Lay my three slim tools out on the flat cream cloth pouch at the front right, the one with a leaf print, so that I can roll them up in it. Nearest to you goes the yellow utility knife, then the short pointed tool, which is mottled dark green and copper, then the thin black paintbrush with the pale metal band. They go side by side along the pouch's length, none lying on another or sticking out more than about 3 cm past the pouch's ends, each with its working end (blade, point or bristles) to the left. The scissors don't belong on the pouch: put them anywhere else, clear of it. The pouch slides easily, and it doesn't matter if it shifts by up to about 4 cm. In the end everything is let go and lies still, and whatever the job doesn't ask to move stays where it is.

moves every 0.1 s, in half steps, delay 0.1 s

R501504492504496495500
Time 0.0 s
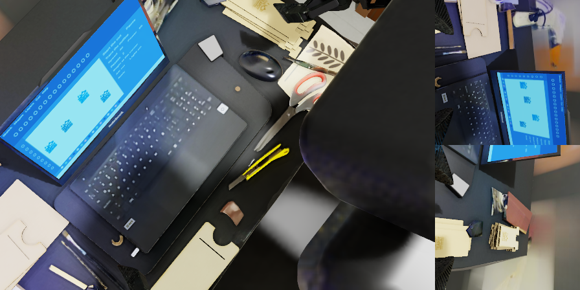C578 R529706375427561530542505591095e627650288 L446702234454558567581497558095e551634161

R506510484505494489500
R507518468509486481500e541474530
R509526457511482475500e549466541
R515536438513472466500
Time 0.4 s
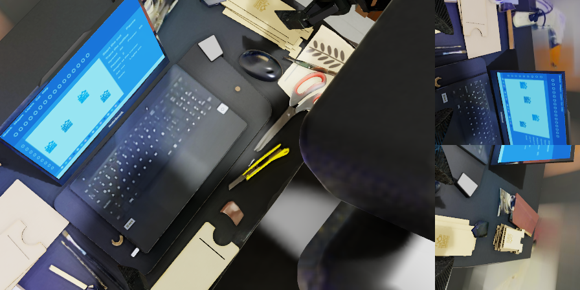C578 R530709371431566530537496593095e631647292 L446702234454558567581497558095e551634161

R516540430514466461500
R517540424514462458460
R513540422512460459460
R513540422511458460460
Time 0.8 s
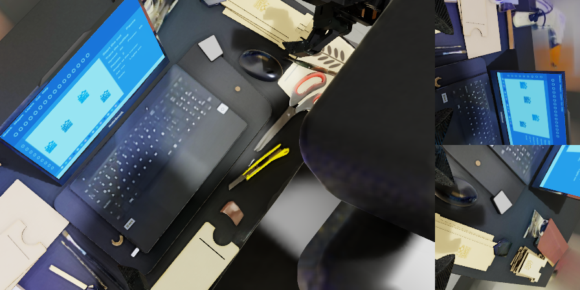C578 R534717358446581523511480597083e637642304 L446702234454558567581497558095e551634161

R511538426509456461467
R509538427508452463483
R509536430506452464492
R510536431502452464500
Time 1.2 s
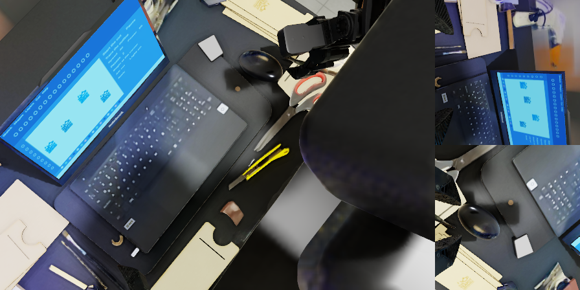C578 R539726342466593514475477594044e633640323 L446702234454558567581497558095e551634161

R508536433500450466500
R506536444501452470500
R504536448499454471500
R502534459498462477500
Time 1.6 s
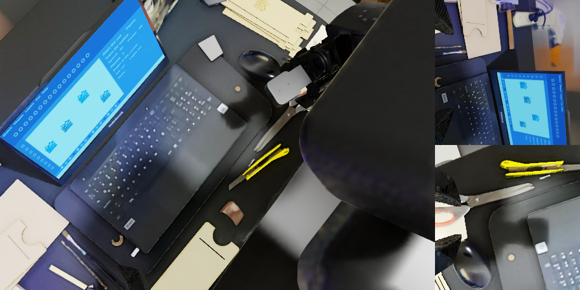C578 R543735327488599504441490580043e619640339 L446702234454558567581497558095e551634161

R498532467497468482500
R498528480497480490500
R496526488498488494500e483514493
R497514495499494496500e495512489
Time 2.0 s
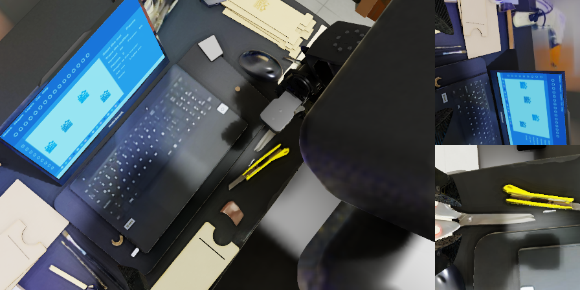C578 R544741320499600500426499567043e608642344 L446702234454558567581497558095e551634161

R503506493
hold
hold
hold
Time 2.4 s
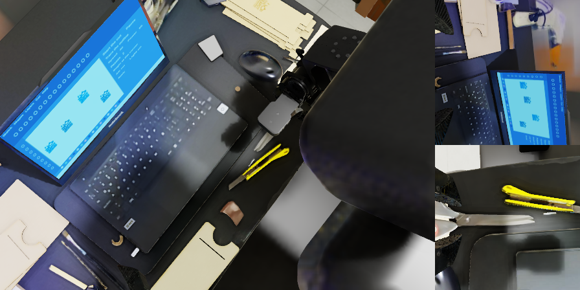C578 R543742320500600500425500566043e607643343 L446702234454558567581497558095e551634161

hold
R503508500
R504512502
R504512502
R501512502
R501512502500502500500
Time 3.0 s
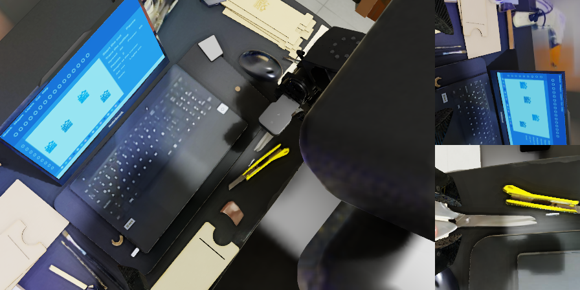C578 R544744320500600500425500566043e608644342 L446702234454558567581497558095e551634161

R501512502e511506487
R503512500e510506486
R503514498
R502512499
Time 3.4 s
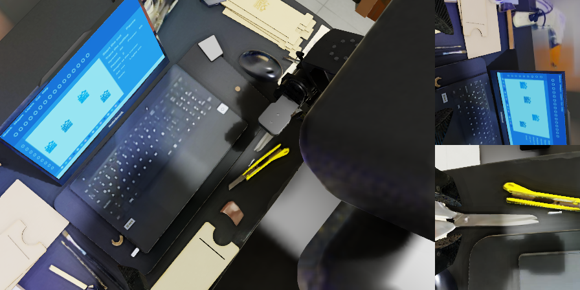C578 R544746320500600500425500566043e608645340 L446702234454558567581497558095e551634161

R500512500
R500514500
R500512500
R500510500
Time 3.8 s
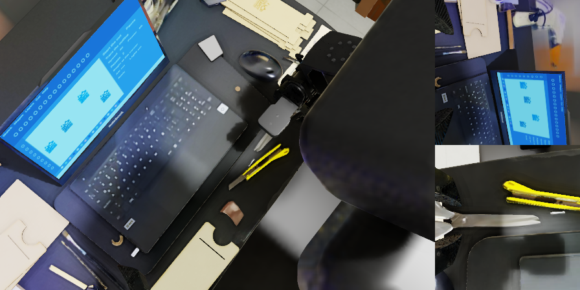C578 R544749321500600500425500566043e608646339 L446702234454558567581497558095e551634161

R500512500
R500510500
R499508498
R499504498
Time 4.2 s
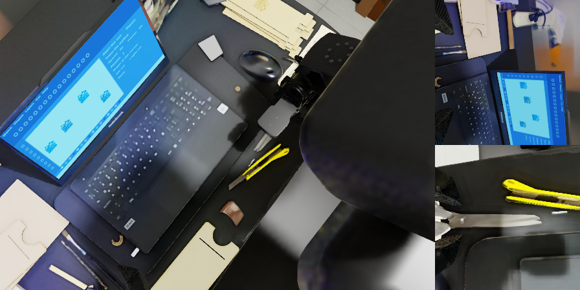C578 R544751321500600500425500566043e608646338 L446702234454558567581497558095e551634161

R499504498
R500504500e509504491
Re507504490
R503504498
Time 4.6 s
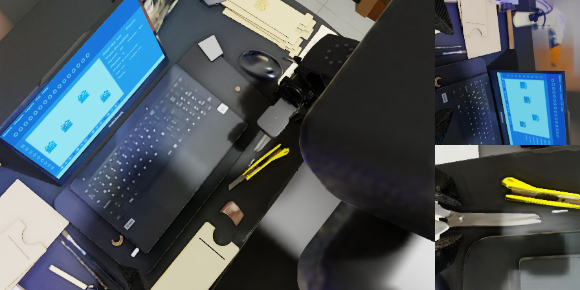C578 R544752321500600500425500566043e609647338 L446702234454558567581497558095e551634161

R502504499
R500506500
R500500500
R500500500
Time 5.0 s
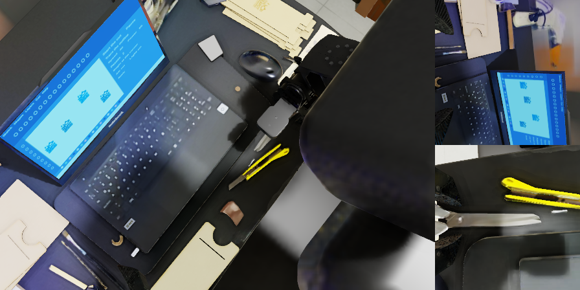C578 R544752321500600500425500566043e609647337 L446702234454558567581497558095e551634161

R502498499
hold
R500496500500500500489
R498492501500500500489
R498494501500500500460
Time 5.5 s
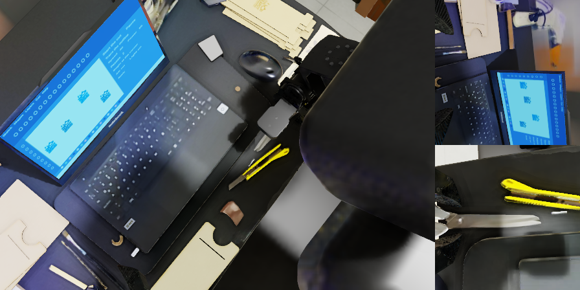C578 R544752320501600500425501566038e609647337 L446702234454558567581497558095e551634161

R498496501501500502465
R500498500500500500476
R503500500500500500477
R500500503500500500477
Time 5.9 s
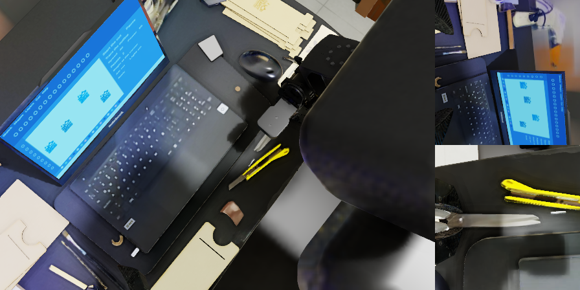C578 R544751320500600500425500566024e609647337 L446702234454558567581497558095e551634161

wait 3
R498484501
R497468500
R485442496501494502490
R475426493501490502490
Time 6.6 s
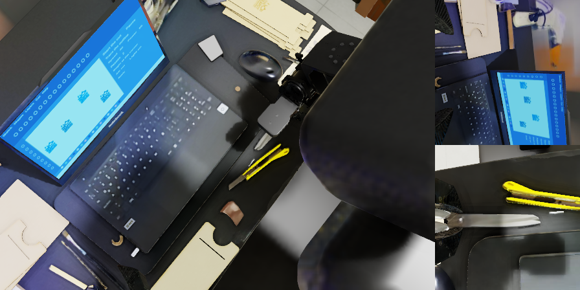C578 R544746320501600500425501566024e608646339 L446702234454558567581497558095e551634161

R445430488500482503490
R424444483500474503490
R391466475501464504490e409514511
R369484468501458504490e394520497
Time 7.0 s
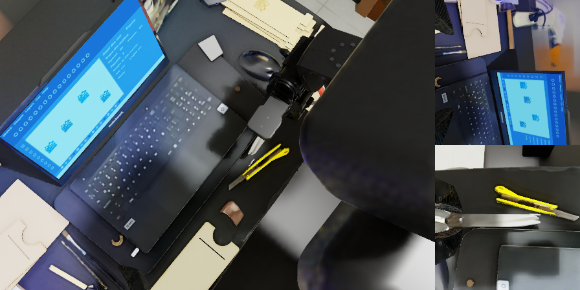C578 R534735317501600499416502554024e598644344 L446702234454558567581497558095e551634161

R360496463501454502490
R356496463502452503490
R356496463502454503490
R361496464502456503490
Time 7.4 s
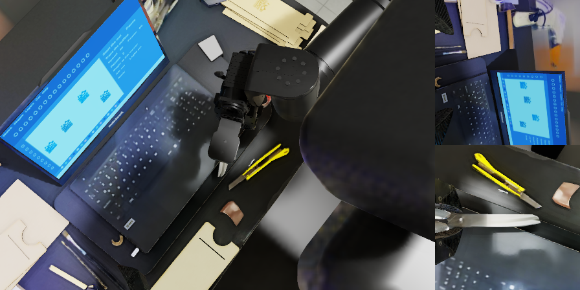C578 R508734309501600499403501524024e577646343 L446702234454558567581497558095e551634161

R380500470501462504490
R399504476500470503490
R435512485501482502490
R457514489501488502490
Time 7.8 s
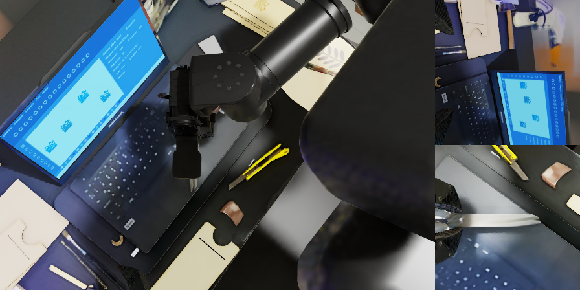C578 R487736303500600499400500499024e559645339 L446702234454558567581497558095e551634161

R485510493502494499490
R494502499
hold
hold
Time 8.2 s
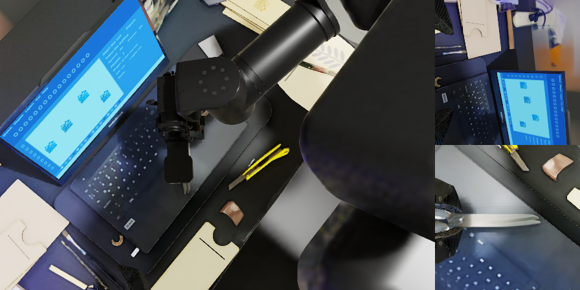C578 R484737302500600500400500495024e555644336 L446702234454558567581497558095e551634161

hold
R497506500
R497514500
R500520497
R504522495
R504520495
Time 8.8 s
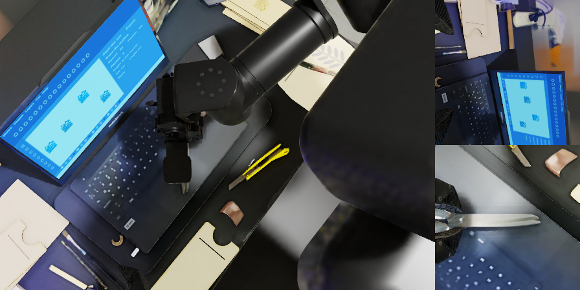C578 R483740302500600501400500495024e555645335 L446702234454558567581497558095e551634161

R502514496
R503508498498500501514
R502504496498500501512
R503502498499500498510
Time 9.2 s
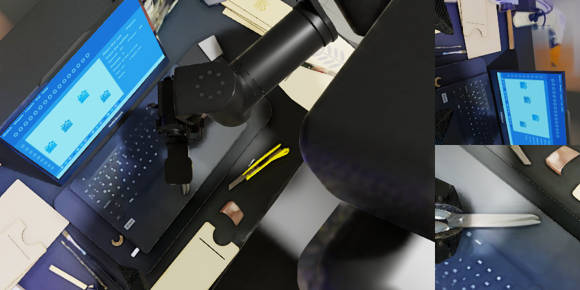C578 R483742302499600500400499495027e555645334 L446702234454558567581497558095e551634161

hold
hold
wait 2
R502486499
R503472500
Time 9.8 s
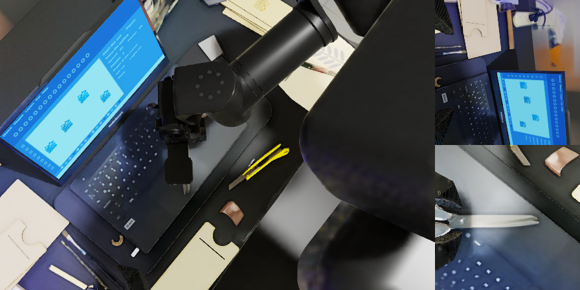C578 R483742302500600500400500495034e555645335 L446702234454558567581497558095e551634161

R514460512501492502500
R528454522501486502500
R559466541500474500500
R580478556500464500500
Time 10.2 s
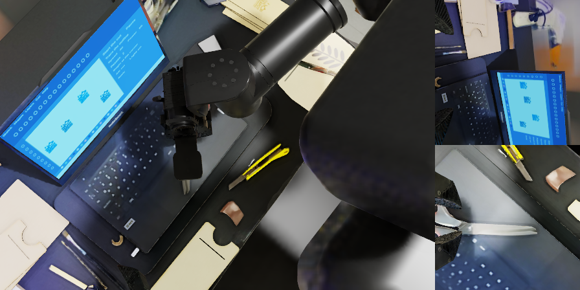C578 R488734303500600499401500487034e560642342 L446702234454558567581497558095e551634161

R604496576502458499492
R613504579503454500492
R619508584504454499494
R619508584503454498500
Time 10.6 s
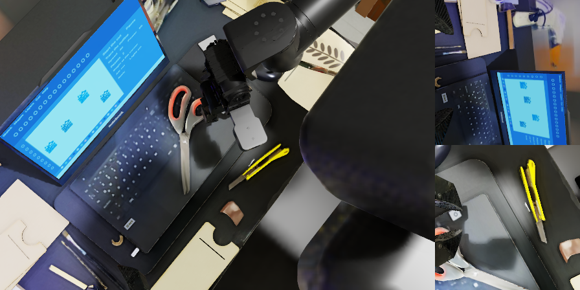C578 R507733315499600499410499456028e576633356 L446702234454558567581497558095e551634161

R617508584502454499500
R617508584502454499500e589444528
R618508583503456498500e584448518
R618508578502456499500
